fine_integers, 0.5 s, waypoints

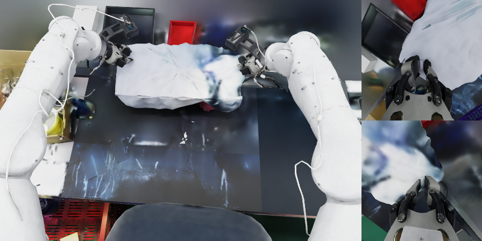R 676 -178 192, 40 39 -83, 76 -64 7, 9. L 676 217 193, 39 -39 -84, -77 -63 -7, 10. Camera 181 -4 912, 36 3 -93, 7 -100 0
67555,-17794,19178,-25643,-12233,-8209,917,67575,21668,19344,25550,-12504,8070,971

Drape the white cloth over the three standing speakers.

67459,-17800,18942,-25687,-12233,-8159,16,67580,21649,19263,25554,-12484,8044,0
